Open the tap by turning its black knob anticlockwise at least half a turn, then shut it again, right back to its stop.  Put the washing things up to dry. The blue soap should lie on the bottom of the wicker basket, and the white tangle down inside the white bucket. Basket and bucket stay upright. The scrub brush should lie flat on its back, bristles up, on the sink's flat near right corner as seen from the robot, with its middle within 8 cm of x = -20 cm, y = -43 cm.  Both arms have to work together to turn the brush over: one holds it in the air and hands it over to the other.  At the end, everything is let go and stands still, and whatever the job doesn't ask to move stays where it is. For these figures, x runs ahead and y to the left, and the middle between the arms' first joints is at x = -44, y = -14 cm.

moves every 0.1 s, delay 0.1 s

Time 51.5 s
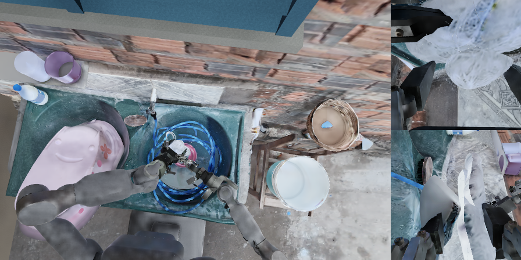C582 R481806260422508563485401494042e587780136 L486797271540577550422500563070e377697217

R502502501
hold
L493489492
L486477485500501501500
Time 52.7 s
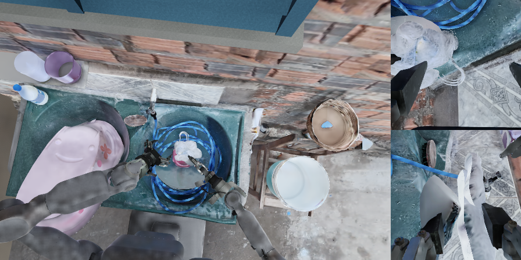C582 R496804257430513571488401506042e590759131 L468788268538583540433496574088e359695206

R533500490492508500490 L465504516497508507500
R532501489492507499490 L466503517497507507500
R533502489491508500490 L468504515496507506500e508487491
R533502490491509500490 L467504515496507507500e516481490
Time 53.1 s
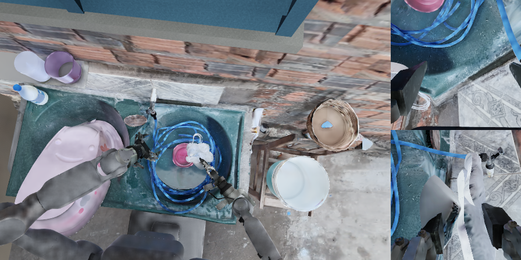C582 R508802254438519576490402516042e590738129 L457790272535588532442493582088e357695203

R533504490490509500490 L464503518497507508500
R533503490490510500490 L466504518497507507500
R533503491491510500490 L469506518497507506500e517491502
R532503490491510501490 L470509517496508507500e526488503
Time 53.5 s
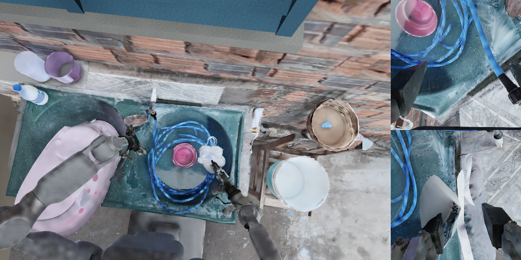C582 R524804250450530581496405532042e583717128 L443793279528593521456493589088e362691202

R534504491490511501490 L468510519497508508500
R533504491490511501490 L470511521497507507500
R533504491490510501490 L473515520496507507500e530498515
R533504491490510501490 L476516521497508507500e534499516
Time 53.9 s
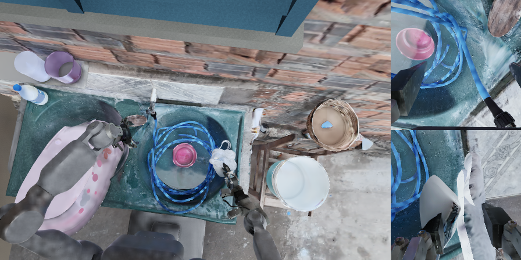C582 R538806246462541583505411546042e576705126 L432798285521597513469494595088e370689205

R534503491490511500490 L474518523498508508500
R534503491490511500490 L477520523497507507500
R533503492490511500490 L482522522497507506500
R534504492490511501490 L484522523497507506500
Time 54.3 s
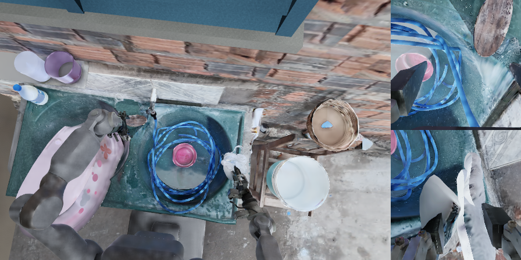C582 R552808242475553581515419557041e570695125 L423806293512599507482495598088e381692213

R534504492491510501490 L485523522497507506500
R535504492491510500490 L487524523497506505500e509529525
R535504491490511500490 L488525523497506505500e507532525
R535503492490511500490 L491525523498506505500
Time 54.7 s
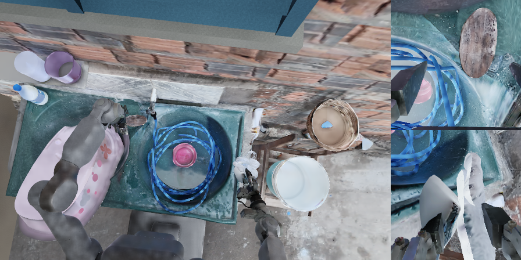C582 R566810238486563576527428565041e564689126 L417816302503600501493499600088e387702222

R535502493490510500490 L496514515499504503500
R535503493490510501490 L499504506
R535503493491511500490 L498499503e491504501
R535503493491511500490 Le489504500
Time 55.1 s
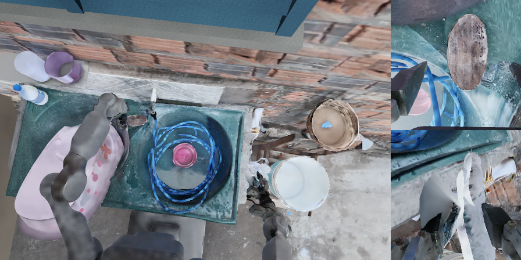C582 R578811234494573568538438569041e560685129 L416821306500600499497501600088e390709228

R534503493490511501490
R536502494490511500490
R535502494490510500490e501500510
R535503494490510501490e503502510
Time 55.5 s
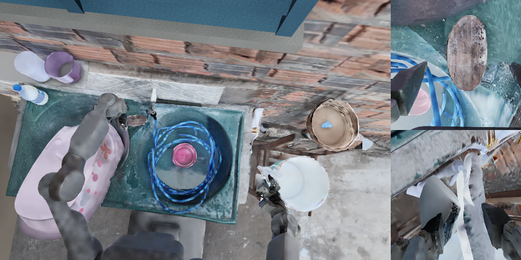C582 R594813229505583555552451570041e558683134 L416821306500600499497501600088e388710228

R534503495491511501490 Le489504500
R535504494491511501490 Le488505500
R534505494491510501490 L502500500
R535505495492509500490 L501500500
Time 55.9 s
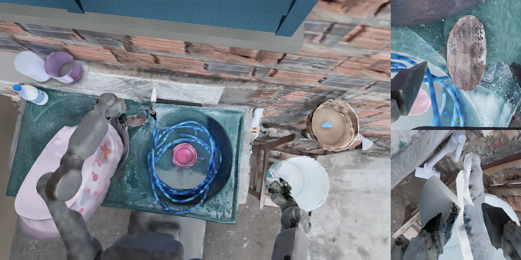C582 R606815225510590543563461568041e559684139 L416821307500600500497500600088e386711228

R534506495492509500490
R534507495492509501490
R534508496493508501490
R535509496494508501490 Le491504500
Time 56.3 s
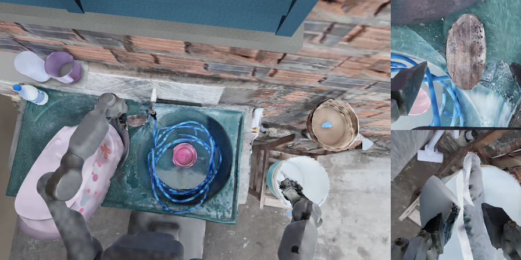C582 R621817221513595528573471562041e563688147 L416820307500600500497500600088e386711228

R535510496494508501490 Le491504500
R535510496494507500490
R532510497495506500490
R527509497496505501490
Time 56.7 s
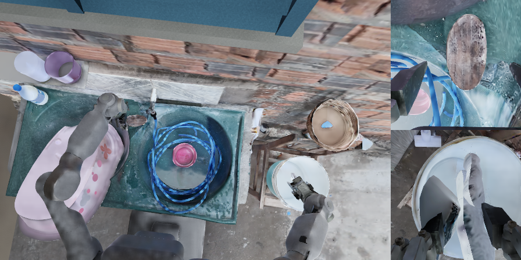C582 R635821219515597518579477556041e568694154 L416821307500600500497500600088e384712228

R522508497496504501490
R513505499
R510505500499502500490
R509505499
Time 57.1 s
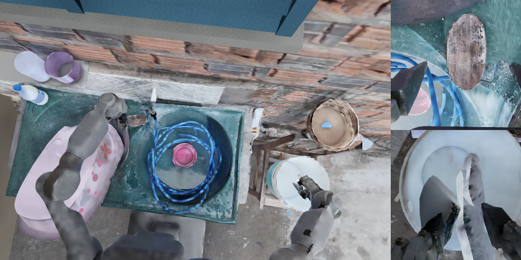C582 R642823217515598513582481554041e571700159 L416820307500600500497500600088e384713229

R510505499499502500490 Le493503500
R508504499 Le493503500
R507503500499501501490
R506504499499501501490
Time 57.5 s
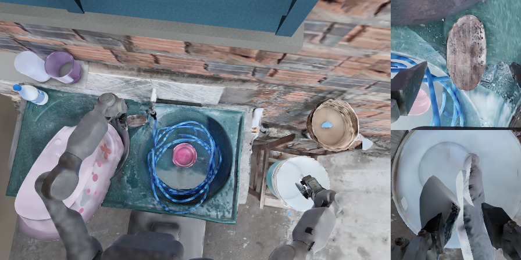C582 R646824217515598511583481552041e573702160 L416821307500600500497500600088e383713229

R507504500499501500490
R506504499499502500490
R503502500
hold
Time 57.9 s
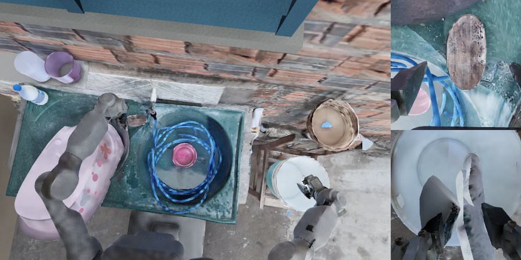C582 R648825216515598509584482551041e574705162 L416821307500600500497500600088e383713229

hold
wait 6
R501514500 L500510501
R503527501 L500519501501499500500
R502535500 L500525501501498500500
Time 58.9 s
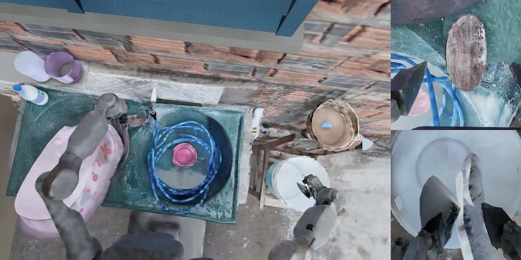C582 R649828217515598510584482551041e575707163 L416823307500600500497500600088e382715229

R503535501 L502525500
R503534502501499499490 L502525500500498499500
R503534501 L502524501
R502534500 L501519501
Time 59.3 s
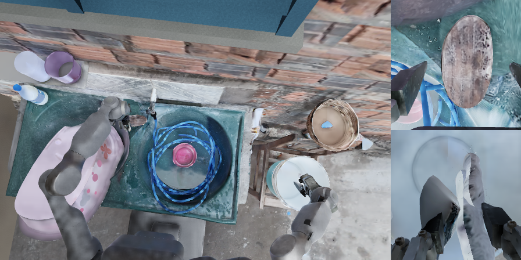C582 R650842217516598511584481551041e579715165 L416833307500600501494499600088e382719231

R503534501 L501515501
R503534502500500499490 L501510502
R503534501 L502508502
R502535500 L502506502
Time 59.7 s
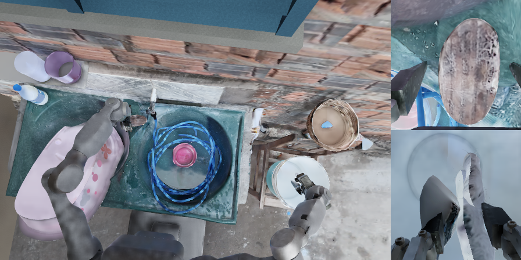C582 R651855218517598511584480551041e581724168 L416839307500600500494500600088e382723233

R503535500500500499490 L502504502
R503535501 L502502502500500500460
R503534501 L503500502500500500460
R504534500501500499490 L502499501500500500460
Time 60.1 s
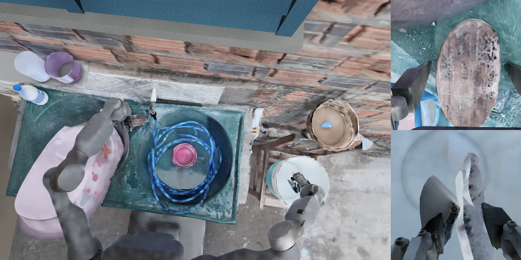C582 R652867219517598511584480550041e583732172 L416840307500600500493500600079e382724233

R504534500 L501500501500500500460e495504500
R503535499 L501500501500500500460e494504500
R504535500499499498490 L502500500500500499460
R504534501
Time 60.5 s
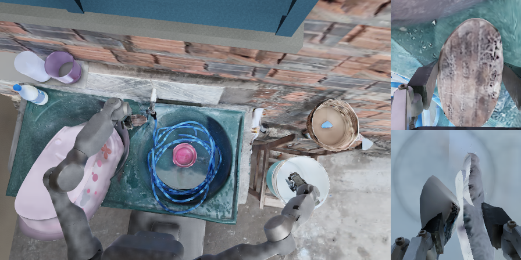C582 R654882219518598512584478550041e583745176 L416840307500600500493500600063e382725233

R502533501
R502521500
R501518500500499499490
R501518503
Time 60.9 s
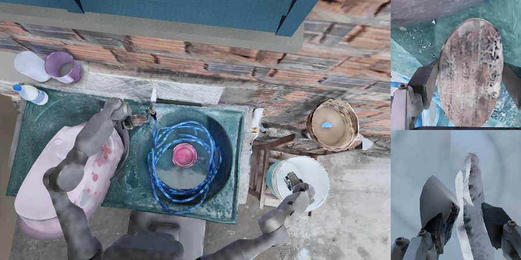C582 R655892219519597511584478550041e581756179 L417840307500600500493500600063e382725233

R500519502
R501515502
R501512502
R500510501
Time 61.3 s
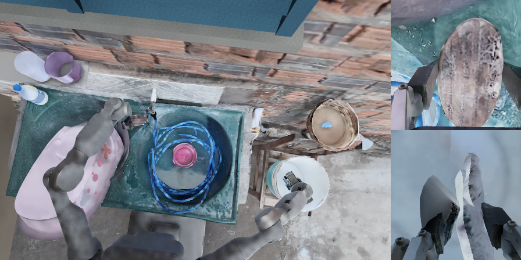C582 R656899220520597512583477550041e580764180 L417840307500600500494500600063e381725233

R499509501
R499506502
R499506503
R499507503
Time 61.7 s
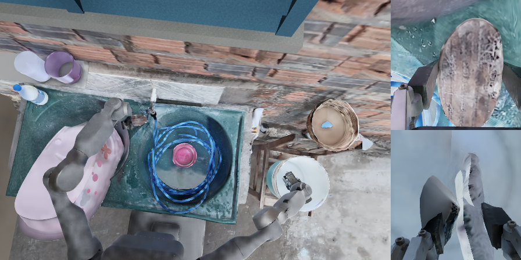C582 R656902219520597512583477550041e579768181 L417840307500600500494500600063e381725233

R498507502 Le495503500
R499505501 Le495503500
R499503502500500500535
R499502501500500500535
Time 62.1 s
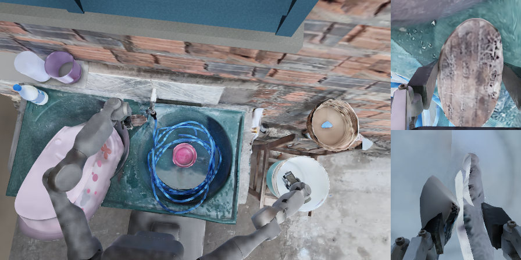C582 R656904220520597513583477550041e578771181 L416840307500600500494500600063e380726233

R499501501500499500531
R499501500500499500513
hold
hold
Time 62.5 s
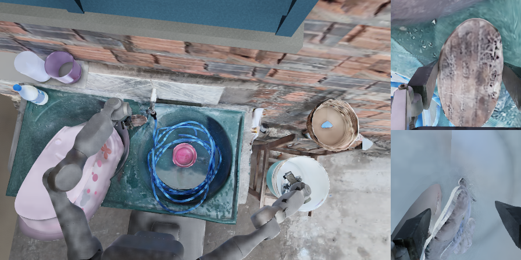C582 R656904220520597513584476550074e578771181 L417840307500600500494500600063e380726233

hold
hold
hold
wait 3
R497476500500500500514 L499476498
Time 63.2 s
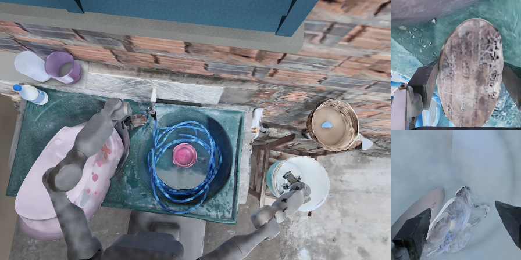C582 R656904220520597513583476550074e578769181 L417840307500600500494500600063e380725233

R494452500500500500514 L499453496
R494437503501501500510 L501439494502501496490
R492437502 L503442488501502491490
R492447503 L505461484499502489490e481474480
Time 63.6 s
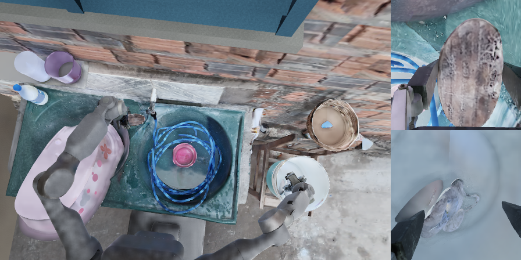C582 R654887219521597511582476551087e581750180 L417823305504600500495500600063e376717229

R494456502 L507476486499502488490e484483484
R495461500 L503485485499502489490
R497473499 L500490491500501493490
R496474500 L505490491500502492490
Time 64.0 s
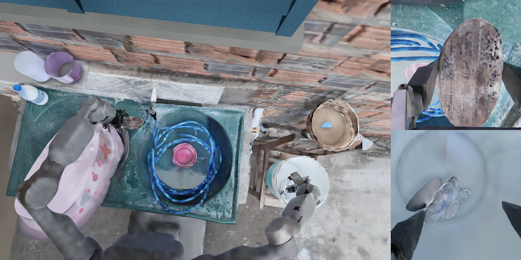C582 R652871220521597512583476551087e581734176 L418814299519598497497503600063e368711223

R495468498 L508487488500503489490
R495461501 L504485487500502488490
R497472502 L505489490500501492490
R494474501501500501500 L506490489499502492490e490497492
